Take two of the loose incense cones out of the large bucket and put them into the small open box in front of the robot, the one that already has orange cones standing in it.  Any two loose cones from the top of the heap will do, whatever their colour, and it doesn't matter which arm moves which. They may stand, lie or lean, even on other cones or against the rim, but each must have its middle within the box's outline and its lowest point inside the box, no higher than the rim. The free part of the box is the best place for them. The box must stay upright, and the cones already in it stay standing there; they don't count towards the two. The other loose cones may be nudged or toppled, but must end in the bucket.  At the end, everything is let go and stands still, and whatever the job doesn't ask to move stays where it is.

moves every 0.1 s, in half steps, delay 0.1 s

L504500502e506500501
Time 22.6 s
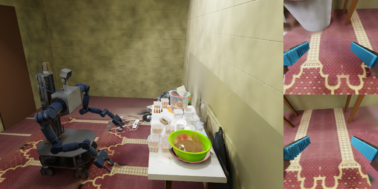C520 R433803588573568491485503401092e307760597 L439816799573568492489501401092e315763818 E500519

L510502503498498504500e519498506
L523498511497496508500e542496513
L539492522497492512500e563492521
L548482533498490514500e581486527
L555470544500488516500e594476534
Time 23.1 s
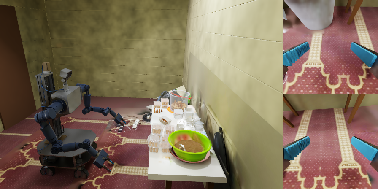C520 R433803588573568491485503401092e307760597 L447814805567574495494499400092e327760823 E500519

L559460558500484520500e607464540
L558444570500480522500e615448544
L554422585501476524500e616434548
L543402596501474524500e614418550
L530382603499470524500e604402553
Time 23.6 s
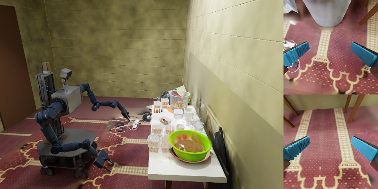C520 R433803588573568491485503401092e307760598 L460796826550586507513500401092e354745835 E500519

L512366609499466524500e595390556
L492352610497464525500e581378555
L469342606495464525500e564372555
L450336598492464523500e546370553
L433334586490464521500e528374551
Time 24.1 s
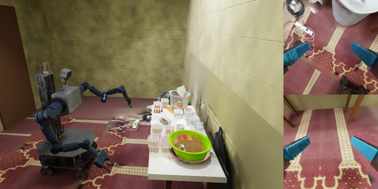C520 R433803588573568491485503401092e307760598 L455757854525596516544503410092e373715849 E500519

L418340573488466519500e511380549
L408352562486468518500e497390547
L403368551484472516500e487402542
L406384539483478514500e480416536
L415404528485482512500e477430531
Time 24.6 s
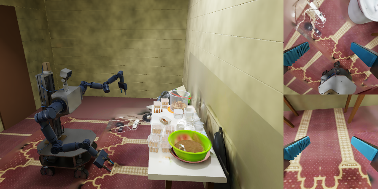C520 R433803588573568491485503401092e307760597 L431720870506600507566501425092e374688861 E500519

L428424520489486509500e479446525
L445448514491490507500e484464516
L468472506494494503500e491480509
L490490501e496494502
hold
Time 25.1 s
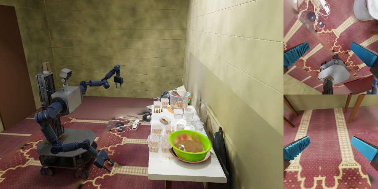C520 R433803588573568491485503401092e307760598 L419708873501600500571500430092e370678865 E500519

L502502498
L502504498
L502504498
hold
R500488500 L500490498500500502460
R500476500 L500478498500500502460
R500472500e498466468 L502472498500500500460
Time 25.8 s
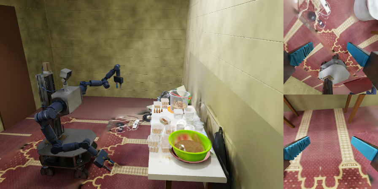C520 R433801589573567491485503401092e307759596 L418706873500600500571500430053e371676865 E500519

R500468500e499456458 L502468500500500500481
R500468496 L500468500e489460511
R500468500 L500470498e487460513
R500468500e501462474 L500470500
R500470500e501462470 L500470500
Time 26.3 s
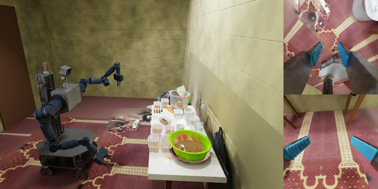C520 R433794589573568491485503401092e307750592 L419698873500600500571500430034e370669865 E500519

R500480496 L500478500
R500478498 L500480498
R500474500 L502476498e494470505
R500468500 L500470500e489460511
R500468500e500462484 L498468500
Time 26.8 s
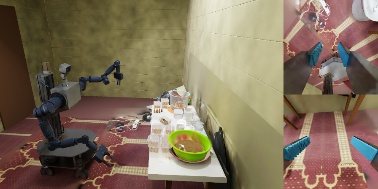C520 R433787589573567491485503401092e307743588 L419692873500600500571500430034e371662865 E500519

R500468500e502462482 L500470498
R500468498 L502470498
R500470500 L502470500
R500468500 L500470500
R500478500 L500480500
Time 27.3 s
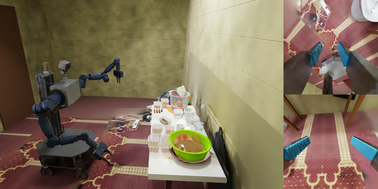C520 R433780589573568491485503401092e307735586 L419685873500600500571500430034e370655865 E500519

R500478500 L500480498
R500474500 L500474498e495468507
R500468500 L502468500e491460511
R500468500 L500470500
R500468500e501470490 L500470498
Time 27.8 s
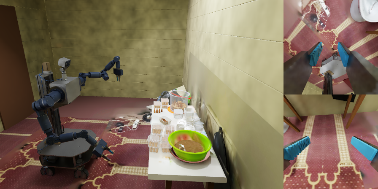C520 R433773589573567491485503401092e307728586 L418678874500600501571500430034e370648865 E500519

R500470500 L502472498e491462509
R500466498 L500468500e487458513
R500468500 L498468500
R500480500 L500480498
R500480500 L502480500
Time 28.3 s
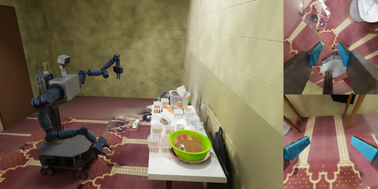C520 R433767589573567491485503401092e307721585 L419672873500600500571500429034e370641866 E500519

R500474500 L502474500
R500468500 L500470498
R500468500 L500470498
R500468500 L500470500
R500468500 L500470500
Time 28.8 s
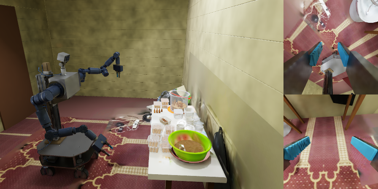C520 R433761589573568491485503401092e307715585 L419666873500600500571500430034e370635866 E500519

R500470500 L500470498
R500468500 L500468498
R500478500 L500480500
R500478500 L502480500
R500474500 L502474498
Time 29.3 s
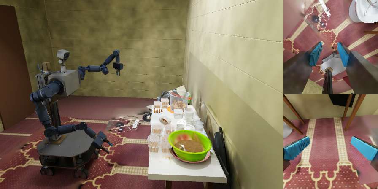C520 R433754589573568491485503401092e307708585 L419659873500600500571500430034e370628865 E500519

R500468500 L500468498
R500470500 L500470500
R500470500 L500470500
R500468500 L500470500
R500468500 L500470498
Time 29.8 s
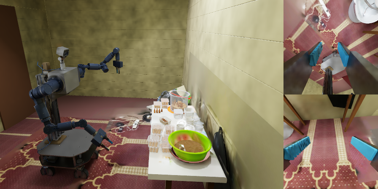C520 R433746589573568491485503401092e307701585 L419651873500600500571500430034e370621865 E500519

R500470500 L502470498
R500480500 L502480500
R500490500 L500490500
hold
Le493494507
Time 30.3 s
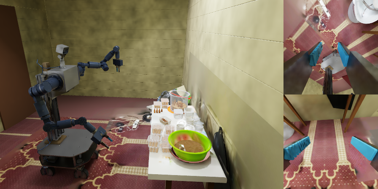C520 R433742589573567491485503401092e307697585 L419647873500600500571500430034e371618864 E504522

Le491492509
E680595
E680595
E638553
E568512
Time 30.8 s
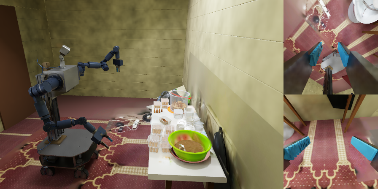C520 R433742589573568491485503401092e307697585 L419647873500600500571500430034e372618864 E525536

E518501
hold
hold
B505501494
B509502490
B514504486
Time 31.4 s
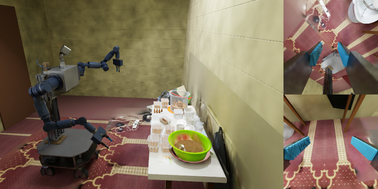C520 R433742588573568491485503401092e308697585 L420647873500600500571500430034e374618863 E536538

B518505483
B520506482
B520506482
B520506482
B520506482
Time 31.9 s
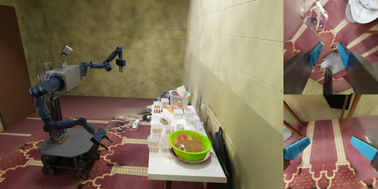C520 R433742584573568488482503402092e308697585 L430647868500600500569500427034e383618860 E536538

B520506482
B520506482
B520506482
B520506482
B520506482
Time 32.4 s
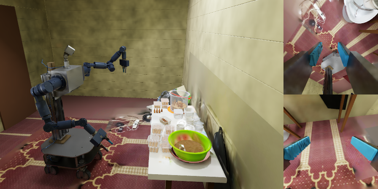C520 R434742578572568485477503403092e309697585 L444647862500600500565500424034e396618857 E536538

B520506482
B520506482
B520507482
B520507482
B520507482
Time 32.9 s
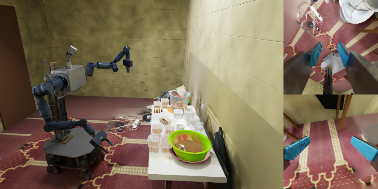C520 R435742573572568482473503404092e310697585 L456647856500600500562500422034e408618853 E536538

B520506483
B520506483
B520506482
B520506482
B520507482
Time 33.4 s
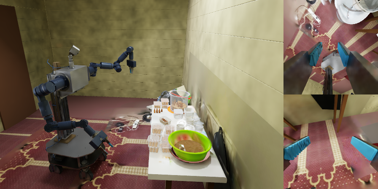C520 R436742568571568479469503405092e311697584 L468647850500600500559500419034e420618848 E536538

B520507482
B520507482
B520506482
B520506482
B520506482
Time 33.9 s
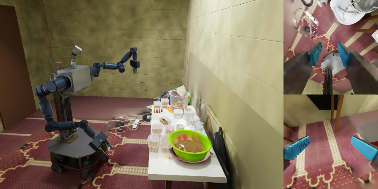C520 R436742562570568476465503406092e312697584 L480647843500600500555500417034e432618843 E536538

B519506482
B519506482
B519506482
B520507482
B520507482
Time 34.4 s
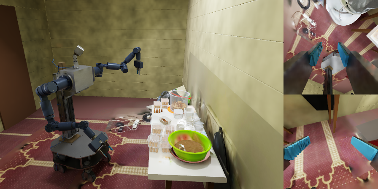C520 R436742557569568474462503408092e313697584 L491647836500600500552500415034e444618838 E536538

B520507482
B520507482
B520506482
B520506482
B520506482
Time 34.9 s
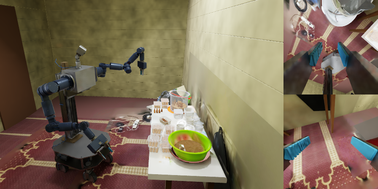C520 R436742552568568471458503409092e314697584 L503647828500600500548500413034e455618832 E536538

B520506482
B520506482
B520506482
B520505482
B520505482
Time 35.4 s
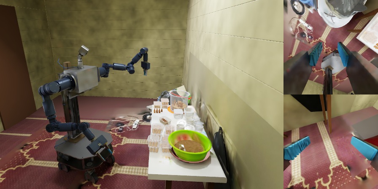C520 R435742547566568468454503411092e315697584 L514647820500600500545500411034e466618826 E536538

B520505482
B520505482
B520504482
B520504482
B520504483
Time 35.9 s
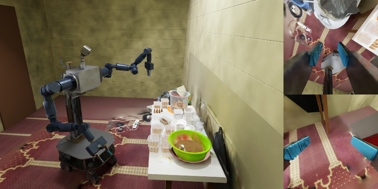C520 R435742542565568465451503413092e316697584 L524647812500600500541500409034e477618820 E536538

B520504483
B521504482
B521504482
B521504482
B521504482
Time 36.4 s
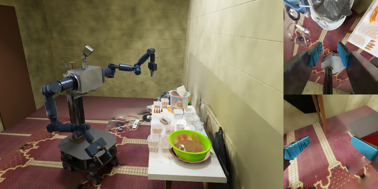C520 R434742537564568463447503415092e317697583 L534647803500600500537500407034e487618813 E536538

B520504482
B520504482
B520504482
B520504482
B521504482
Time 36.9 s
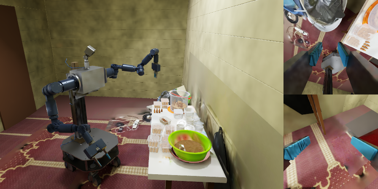C520 R433742531562568460444503417092e318697583 L544647793500600500534500406034e497618805 E536538

B521504482
B521504482
B521504482
B521504482
B521504482
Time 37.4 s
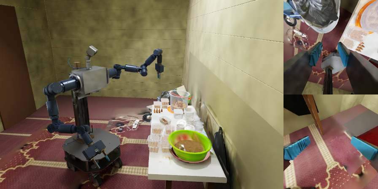C520 R432742526560568458440503420092e319697582 L553647783500600500530500405034e507618797 E536538

B521504482
B520504482
B520504482
B520504482
B520504482
